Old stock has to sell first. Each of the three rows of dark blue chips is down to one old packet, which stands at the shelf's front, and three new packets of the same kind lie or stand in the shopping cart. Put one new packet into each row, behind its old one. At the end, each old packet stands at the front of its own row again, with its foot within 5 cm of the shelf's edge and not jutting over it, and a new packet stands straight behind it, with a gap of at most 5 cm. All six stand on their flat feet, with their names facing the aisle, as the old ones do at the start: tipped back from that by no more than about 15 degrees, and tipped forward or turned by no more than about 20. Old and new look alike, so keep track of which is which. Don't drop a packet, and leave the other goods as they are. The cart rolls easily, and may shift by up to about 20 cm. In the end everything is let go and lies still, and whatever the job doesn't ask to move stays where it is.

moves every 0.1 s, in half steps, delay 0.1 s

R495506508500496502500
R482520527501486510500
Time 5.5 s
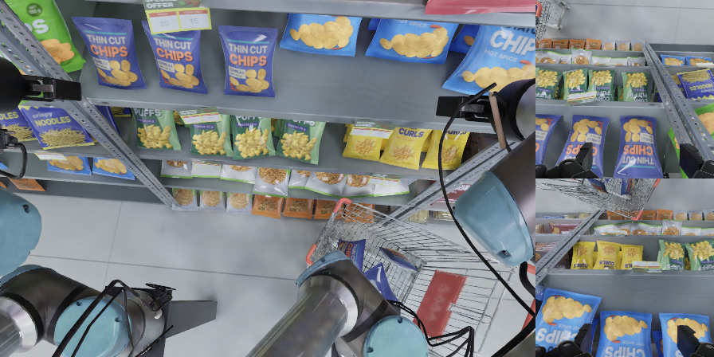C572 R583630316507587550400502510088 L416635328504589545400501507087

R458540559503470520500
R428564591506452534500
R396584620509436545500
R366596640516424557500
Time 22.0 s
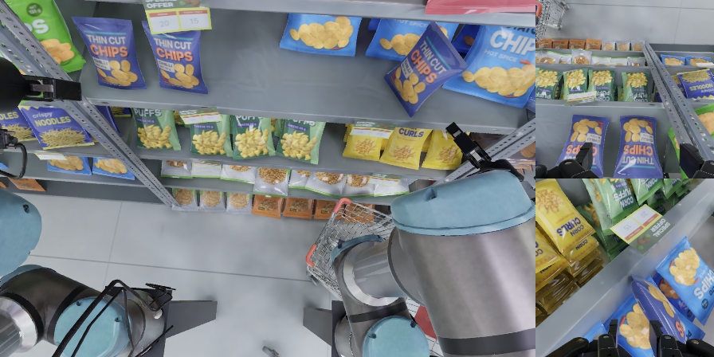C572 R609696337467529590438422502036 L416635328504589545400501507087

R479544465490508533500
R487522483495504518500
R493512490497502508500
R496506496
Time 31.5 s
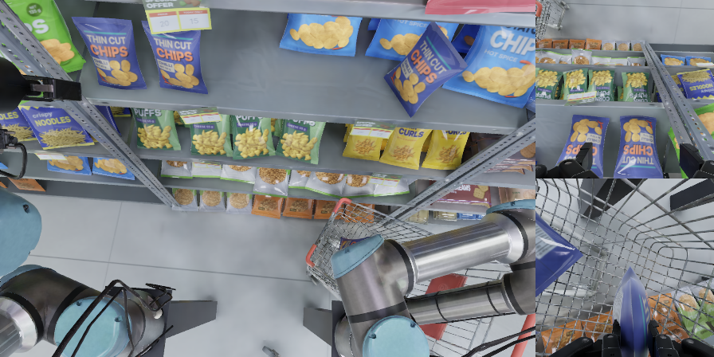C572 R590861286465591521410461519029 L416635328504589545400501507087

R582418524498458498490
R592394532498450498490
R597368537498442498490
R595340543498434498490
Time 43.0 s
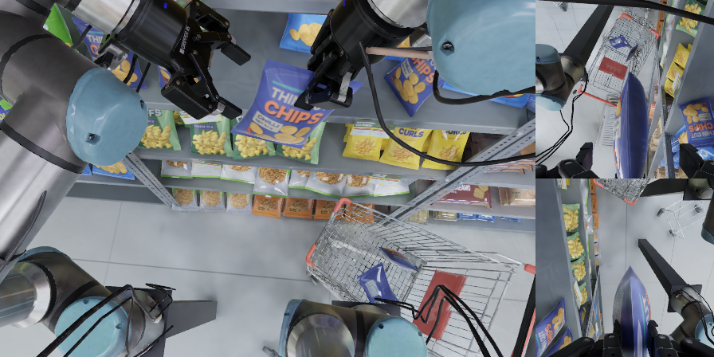C572 R515614312459591495491490401028 L497615315569571484511511599083

L528542494
L524536494
L526536494500500500495
L528534492500500500495
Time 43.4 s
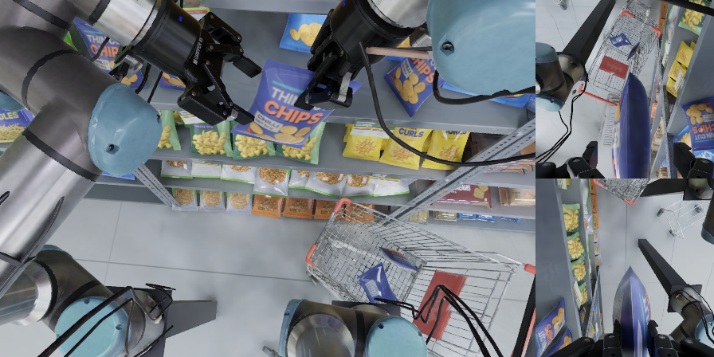C572 R515614312459591495491490401028 L501620314569570484512511599078

L529536492500500500495
L531536492
L531538492
L528532494
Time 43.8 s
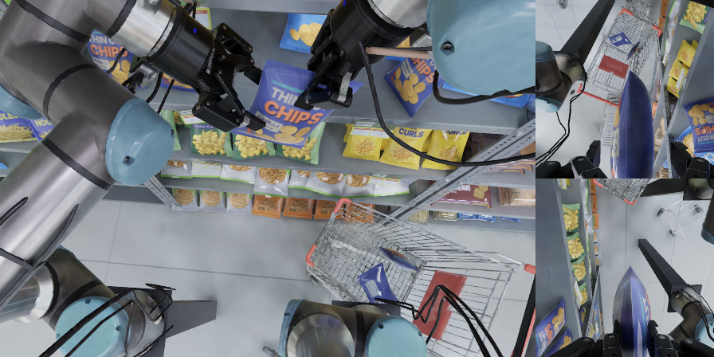C572 R515614312459591495491490401028 L504624313570570484512511599073

L520526495498500502460
L514520497498500502460
L508514497498500502460
L504510498
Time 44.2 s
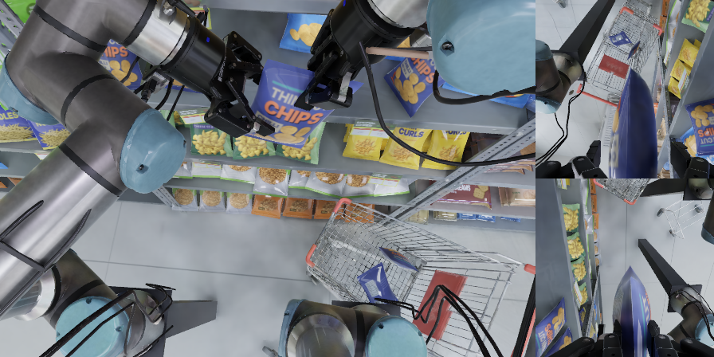C572 R515614312459591495491490401028 L507626313569570483512511599066

L502506500500500500460
L500506500500500500460
L500504500500500500460
L500504500500500500460
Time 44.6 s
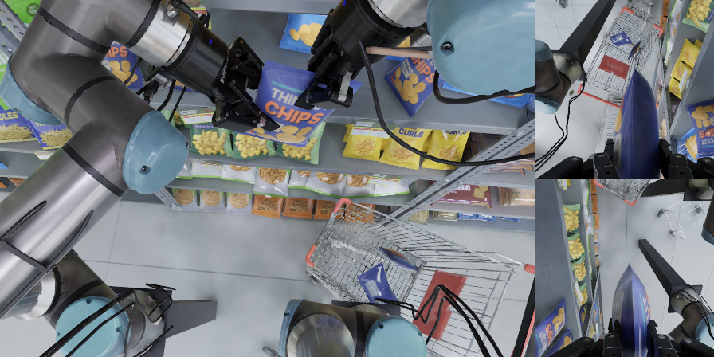C572 R515614312459591495491491401027 L507627313569570483512512599046

R498498500500500504525 L498504500500500500460
R500498500500502506525
R510496499501504520525
R520492499502506534525
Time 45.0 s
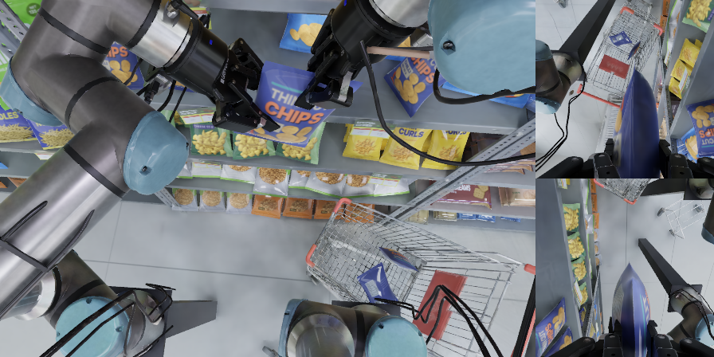C572 R515614312458591495491490401029 L507627313569570483512512599045

R522494498504504532520
R528492498505506540500
R532490498505506546500
R532490498506508552500
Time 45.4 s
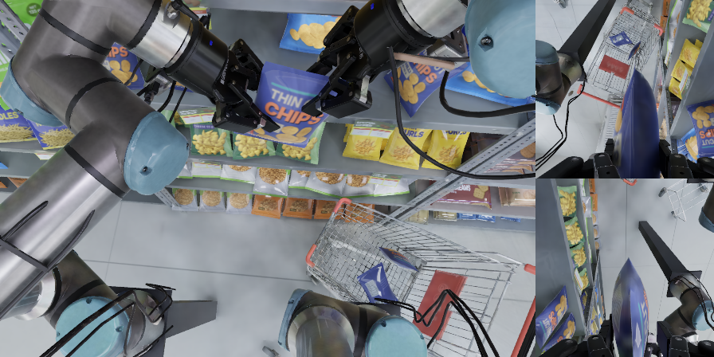C572 R518613312446584497491490401052 L507628313569570483512512599045

R532488498506508556500
R524490500506510560500
R518492501506510560500
R512494503506510562500
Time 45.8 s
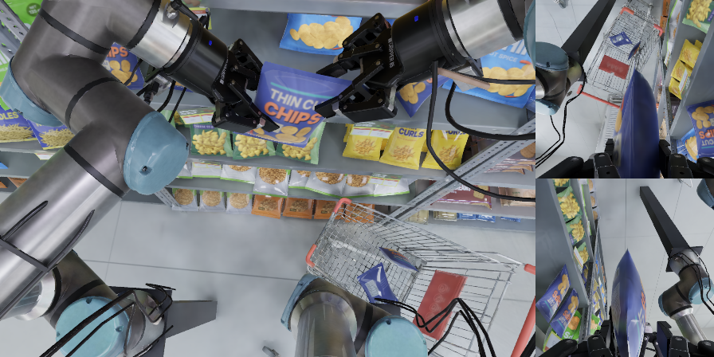C572 R521612311429570500491490401052 L507628313569570483512512599045

R506494504506510562500
R504496504506510562494
R502496504506510562494
R500496504506510562492
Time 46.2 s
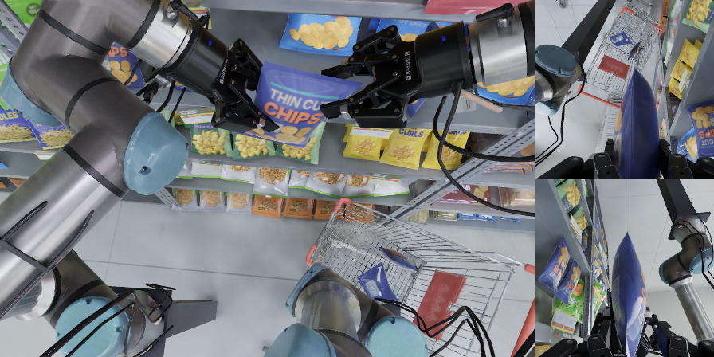C572 R522611311413549504490490401052 L507628313569570483512512599045

R500496504504510562490
R502498504504510562495
R504498502504510562500
R506498502503508548500
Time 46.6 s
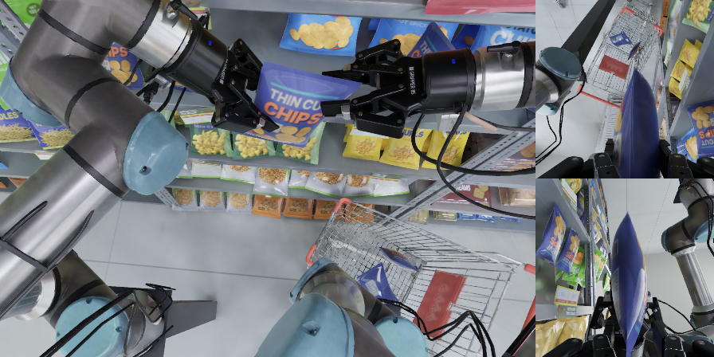C572 R521611312404525508489489401043 L507628313569570483512512599045

R504498502502506532500
R502498502501504518460
R498500502501502510460
R498500502500502504460
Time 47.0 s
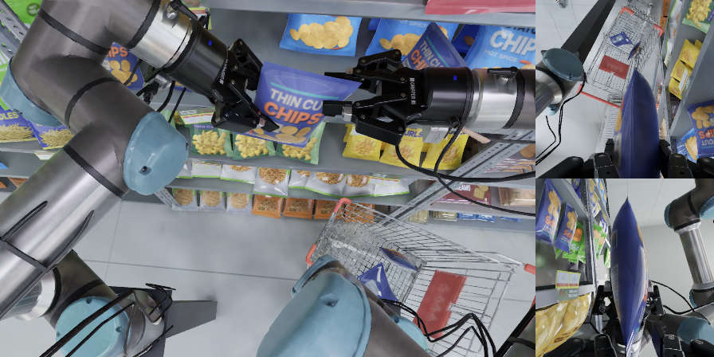C572 R522610312401509511488488401042 L507628313569570483512512599045

hold
R500502502500500500473
R500500498500498500483
R500500498500498500485
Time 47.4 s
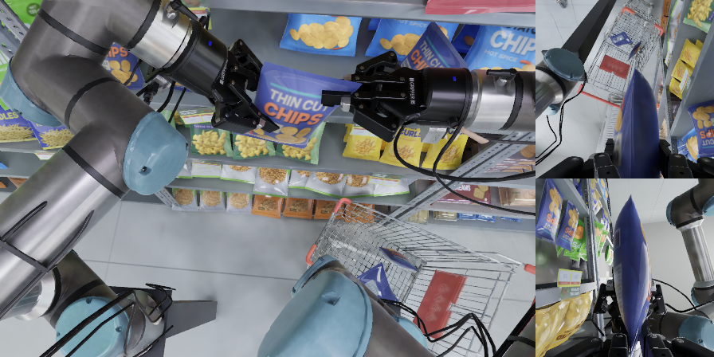C572 R522610312401508512488488401015 L507628312569570483513512598045

R500500498500498500486
R500500496500498500486 L498498502500500500532
L496496502500500500532
L488486505500498500536
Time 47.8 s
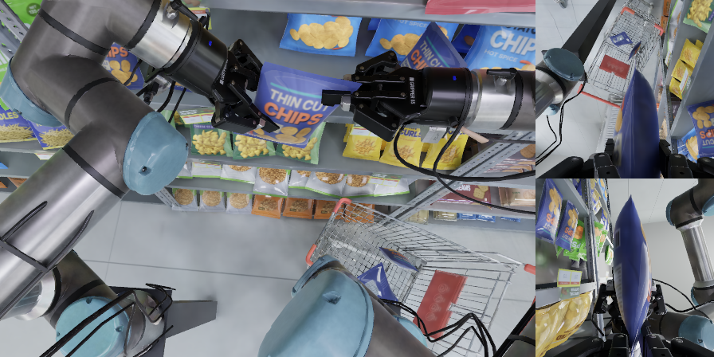C572 R522610312401508511488488401014 L507628312569570483513512598045

L480478507500498500536
L474472508500498500529
L469468508500500500514
L467466508
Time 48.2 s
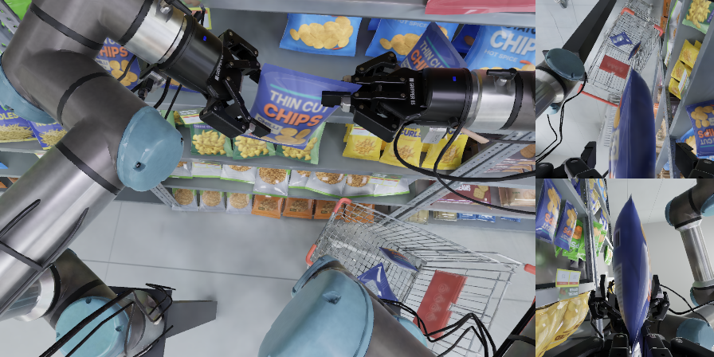C572 R522610312401508511488488401013 L505625313569570483512512599081

L467464508
L467464508
L467464508
L474472506
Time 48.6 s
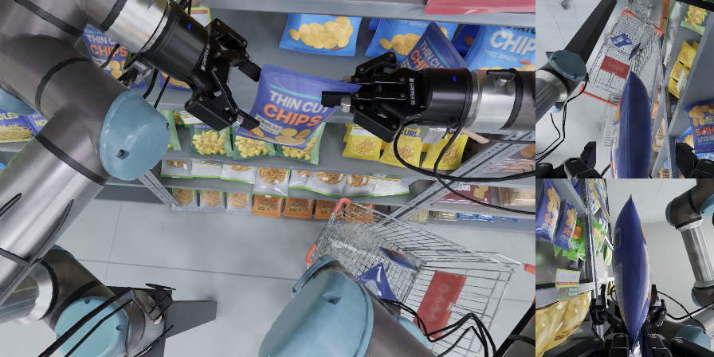C572 R522610312401508510489488401013 L502621314569570483512512598081

R500500502 L476472506502498500500
R500498502 L480474503
R500496502 L482472503
R500496502 L482472503502498502500
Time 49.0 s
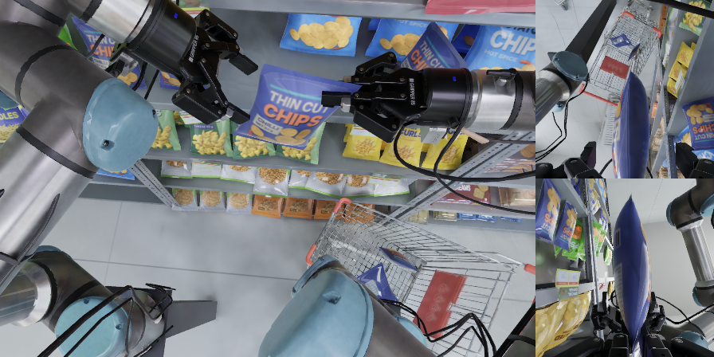C572 R522610312401508510489488401013 L499618314569570483512512599081

R500494500 L484474503
R500494500 L484476503
R500496500 L486478503
R500496500 L486480503
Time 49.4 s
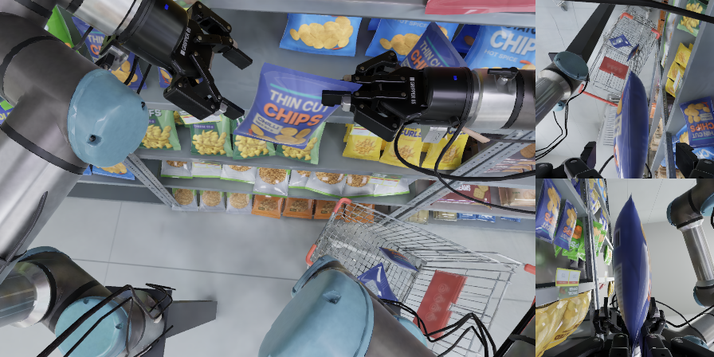C572 R522610312401508511489488401013 L497615315569571484511511599081

L488482503
R500496500 L490484503500498502500
L490484503
L492486503
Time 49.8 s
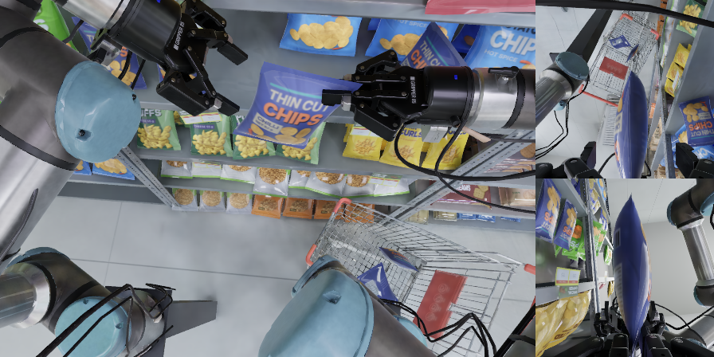C572 R522609312401508511489488401013 L496613315569571484511511599081

R500498502 L492488503
L492490503
R500498502 L494492502
L494492502
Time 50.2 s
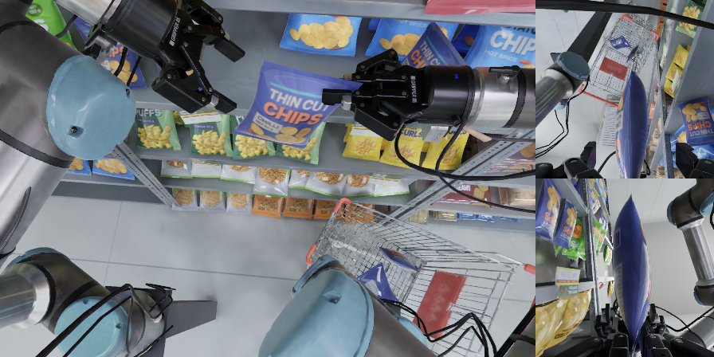C572 R522609312401508511489488401013 L495611315569571485511511599081

L494494502
L494494502
R500498500 L494494502
L494492502
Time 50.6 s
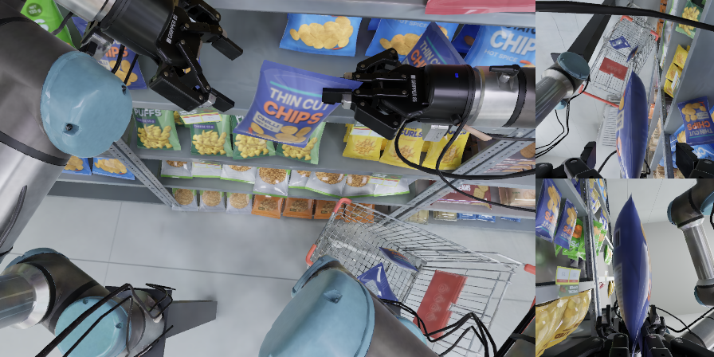C572 R522609312401508511489488401013 L494610315568571485510511599081

L496492502502498502500
L496492502
L496494502
R500498498 L496494502
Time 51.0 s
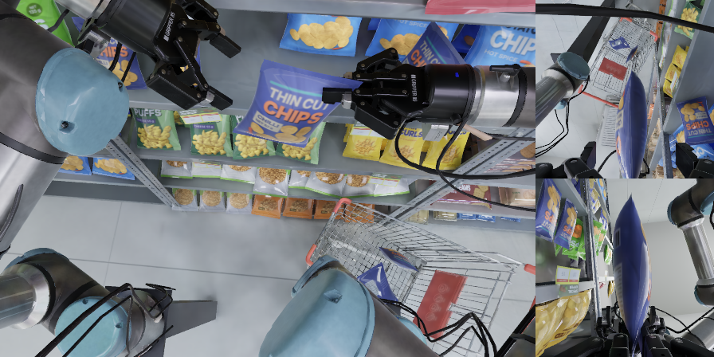C572 R522609312401508511489488401013 L494609315568572485510511599081

L496494500
L496494500
L498496500
hold
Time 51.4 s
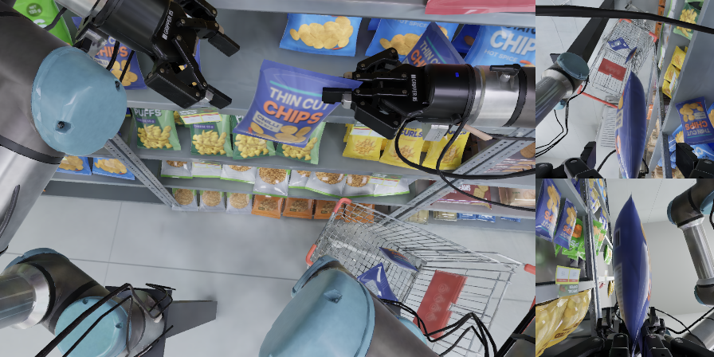C572 R522608312401508511489488401013 L493608315568572486510511599081

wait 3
R500506504
R505518516498502498490
R510536531494504496490
R518560553488506495490
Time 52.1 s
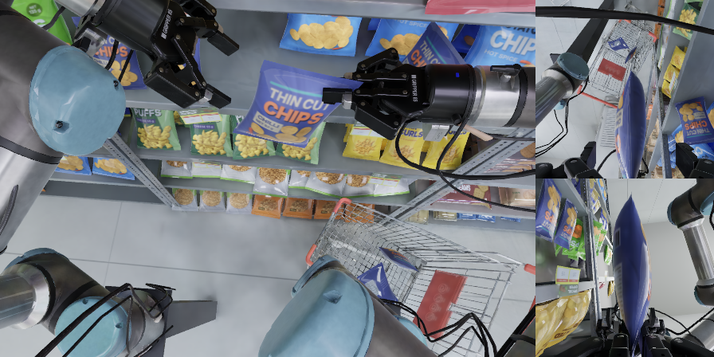C572 R522609312401509511488488401013 L493608315568572486509510599081

R523584573483508493490
R526604590479512491490
R528622608475514492490
R527636620473516492490
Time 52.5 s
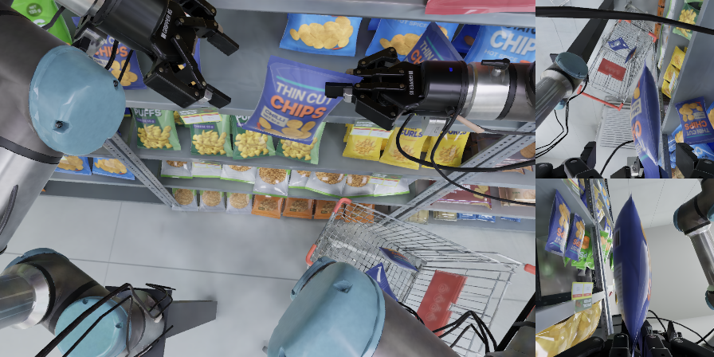C572 R524618320402512513485483403013 L493608315568572486509510599081

R523644633471518492490
R518650637472520494490
R512650640472520496490
R504646638474522500490
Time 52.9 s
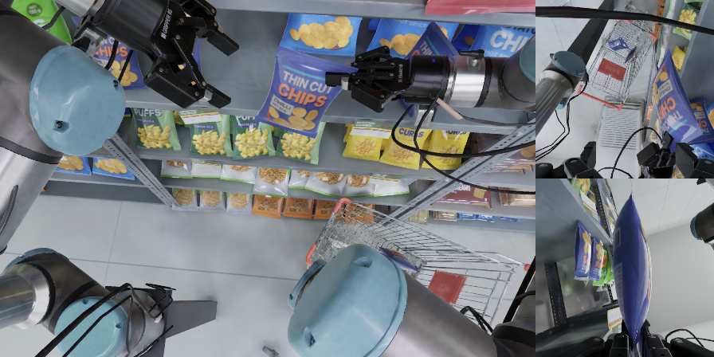C572 R528635335403518519477472407013 L493608315568572486509510599081

R496640635474520502490
R487630625476520506490
R478620616476518508490
R473606602479518510490
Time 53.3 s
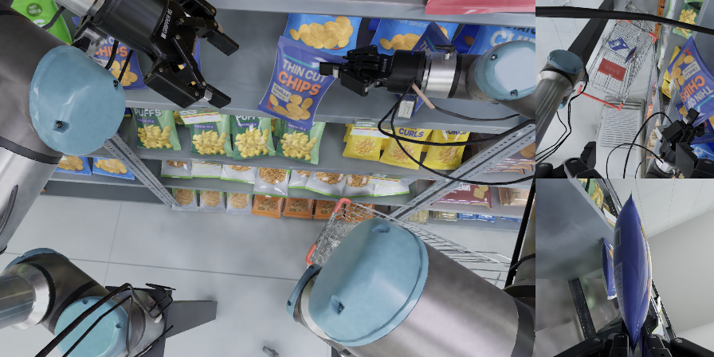C572 R528652352405520525469463413013 L493608315568572486509510599081

R468594588481516511490
R467580573485514511490
R468566558487510511490
R471550544489508511490
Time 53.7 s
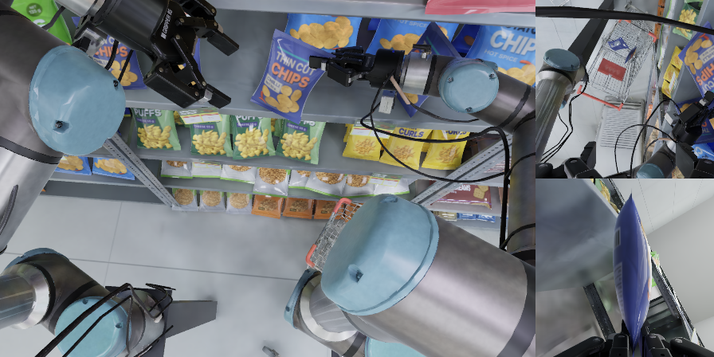C572 R525663363407519530464455418013 L493608315568572486509510599081

R478536530493504509490
R483524519494504506490
R489514511
R492508505
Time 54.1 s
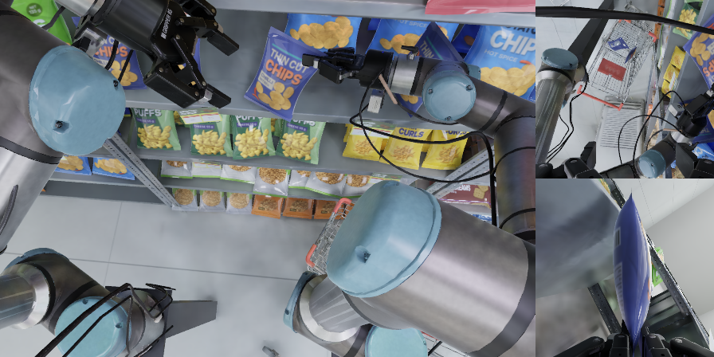C572 R523668367407517532464451421013 L493608315568572486509510599081

R494506502
R496504500
R498504500
hold
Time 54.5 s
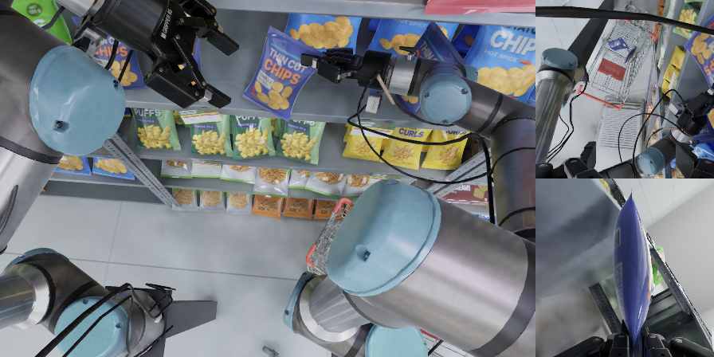C572 R522668368407516533464450421013 L493608315568572486509510599081

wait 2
R496500504
R491498517500496498490
R479498538500494496490
R465496565502490494490
R446494588501486492490
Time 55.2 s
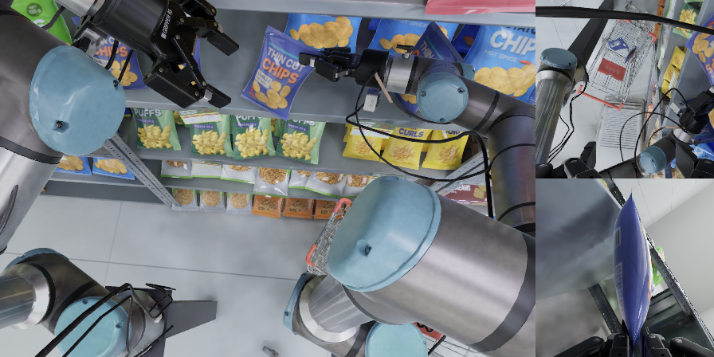C572 R521669370407516531465450421012 L493608315568572486509510599081

R424494610501484492490
R401492625501482492490
R375492633501480492490
R349492635503480492490
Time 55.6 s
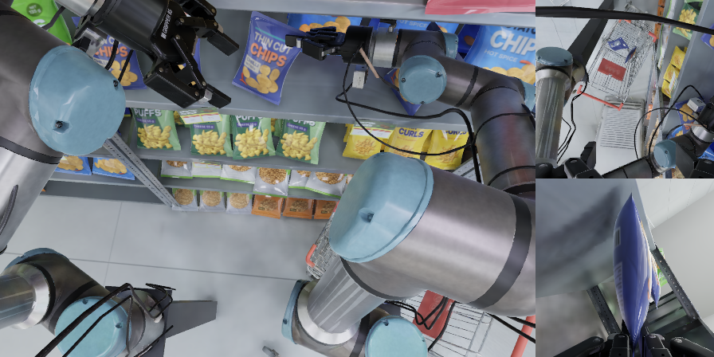C572 R512668382405519525468451419012 L493608315568572486509510599081

R325492629504478494490
R306494618506478496490
R291496601506478498490
R285498581506480500490
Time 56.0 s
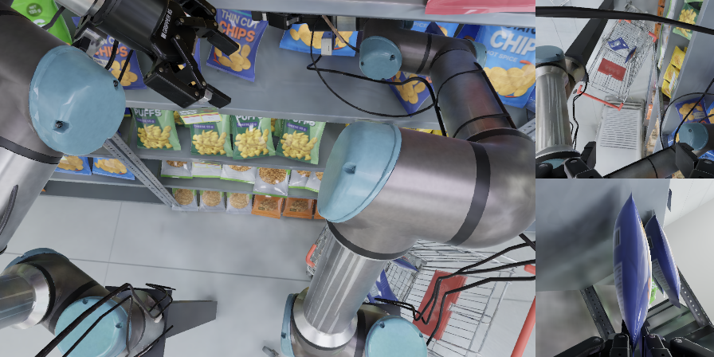C572 R493668398404522517474453416012 L493608315568572486509510599081

R288500561506482500490
R298502540506484502490
R319502523504486502490
R350504511504488504490
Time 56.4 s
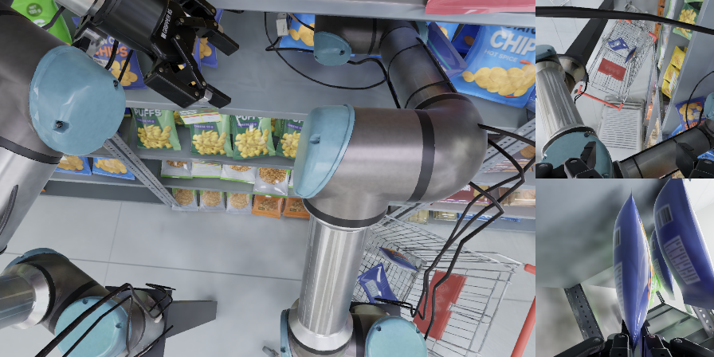C572 R467668406403521510481455413012 L493608315568572486509510599081

R390502504502490502490
R430500501502494502490
R460500501
R480498501
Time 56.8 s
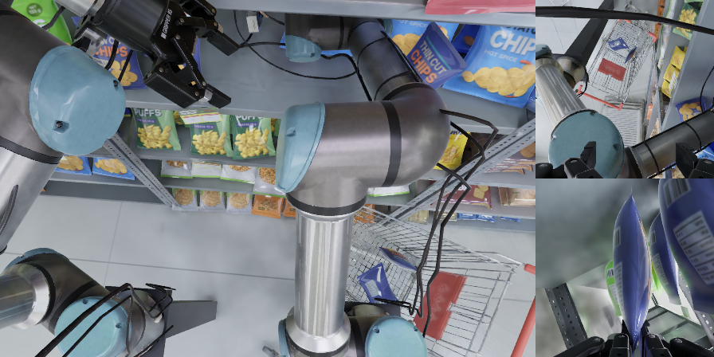C572 R453669407402520506486455412012 L493608315568572486509510599081

R490498503
R496498502
hold
hold
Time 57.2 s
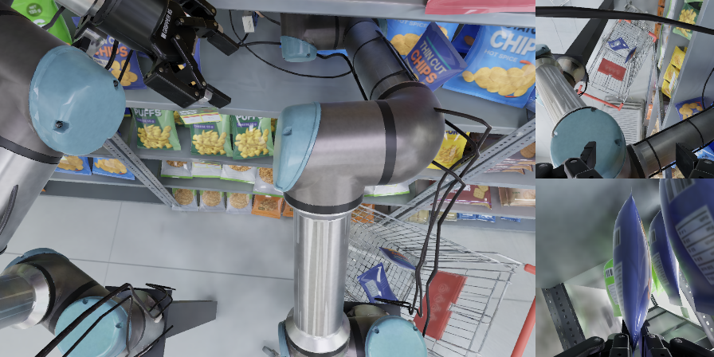C572 R451669407402520505486455412012 L493608315568572486509510599081

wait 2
R482498503502498498490
R436496507508492493490
R376494509515482487490
R322492503523474480490
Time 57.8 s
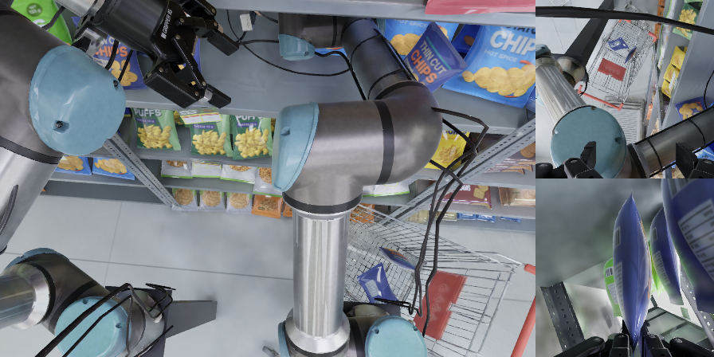C572 R448668408402521505487457411012 L493608315568572486509510599081

R299490492527470480490
R319490487525474482490
R369494485517482487490
R419496488511488491490
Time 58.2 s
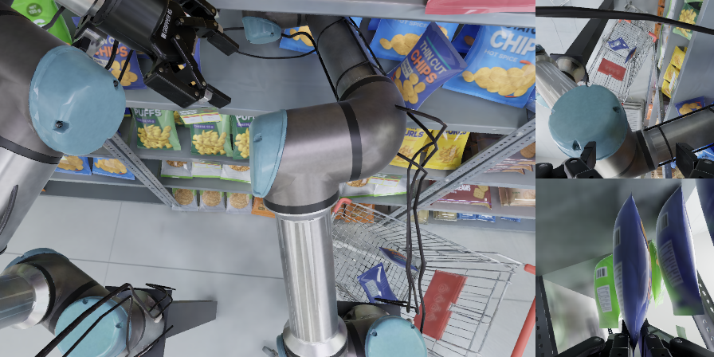C572 R426667408404528496494467406012 L493608315568572486509510599081

R457500493506494496490
R480500495
R492502499
R496502498
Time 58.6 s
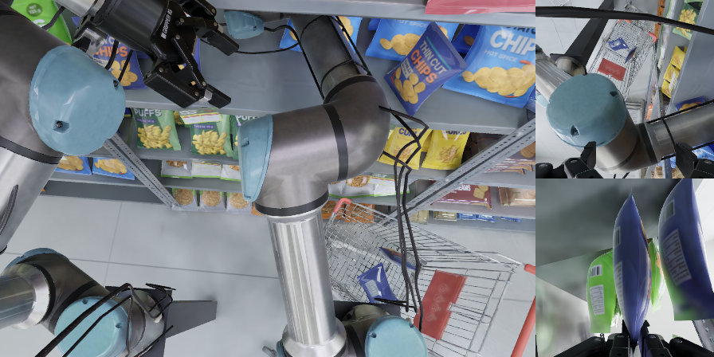C572 R419666407405531494496470405012 L493608315568572486509510599081

hold
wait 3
R502506500496500500490
R502512500492500501490
R502514500492500501515
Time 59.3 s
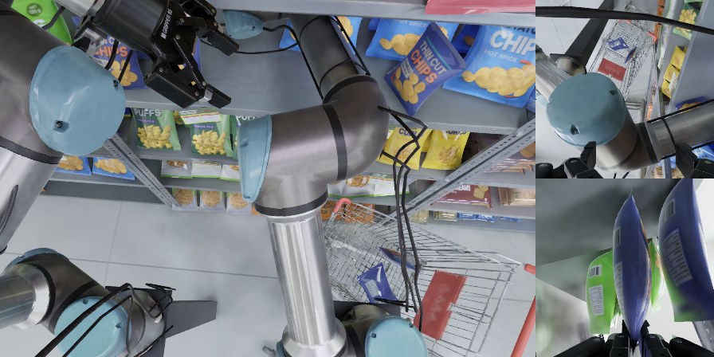C572 R419667406405531494496470405012 L493608315568572486509510599081

R502514500494500500515
R502510502496500500515
R502506502498500500515
R502504502498500500508
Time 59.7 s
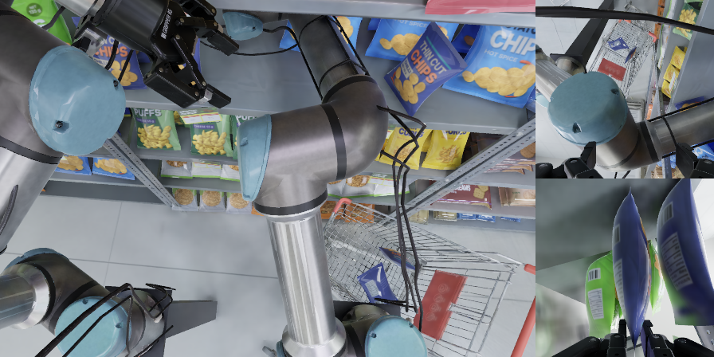C572 R418668406405531493497468405023 L493608315568572486509510599081

hold
R512492503500502502500
R522484504500504504500
R532478504500506506500
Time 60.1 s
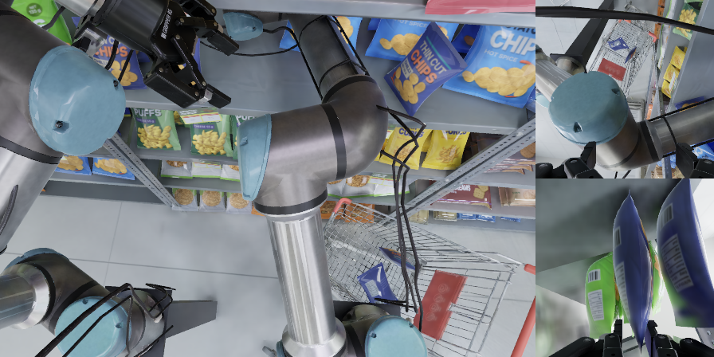C572 R419669406405531493497467406027 L493608315568572486509510599081

R536472503501506508500
R536468501503508508500
R538468503503508508500
R540468503503508510500
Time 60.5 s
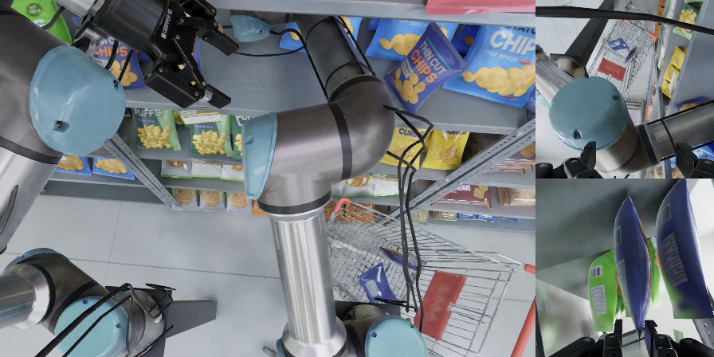C572 R423667407404528495495467406027 L493608315568572486509510599081

R540468503503508510500
R542466503503508510500
R540468501503508508500
R530474500502506506500
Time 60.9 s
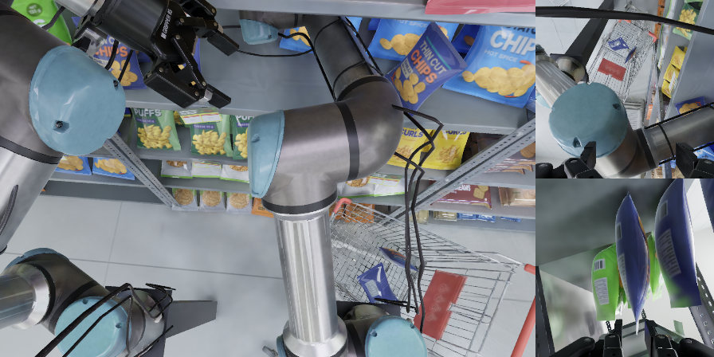C572 R427663408403524499493467406027 L493608315568572486509510599081

R520482501
R512488499
R506490500
R502492498
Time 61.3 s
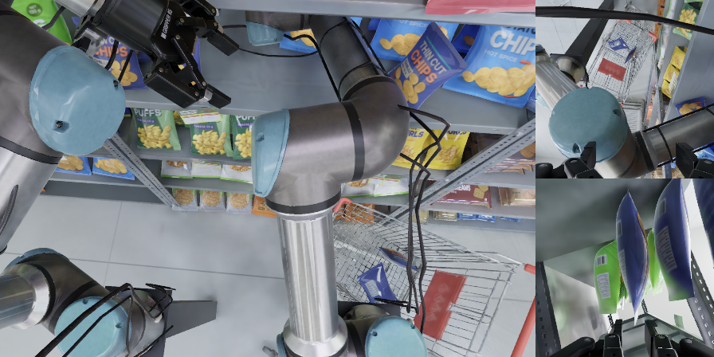C572 R430662408403523501492468406027 L493608315568572486509510599081

R502494498
R500494498
R500496500
hold
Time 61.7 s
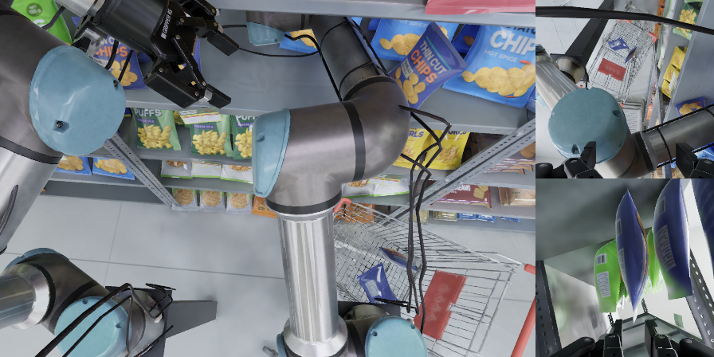C572 R430661408403522501492468406027 L493608315568572486509510599081

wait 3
R518504501488502501500
R564516497460512501500
R620530489426522503500
R665542478396532507500
